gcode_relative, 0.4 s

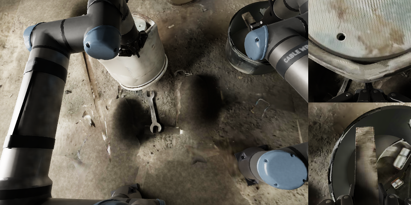R 494 -463 219, 29 0 -96, -2 -100 0, 38. L 540 17 295, 3 1 -100, 29 -96 0, 0. Camera 137 -46 847, 32 10 -94, -28 -94 -19

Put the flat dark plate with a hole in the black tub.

T1 G91 G1 X2.2 Y-7.5 Z-0.1 A0.0 B0.3 C-1.7 S0.2
T2 G91 G1 X0.4 Y0.7 Z0.0
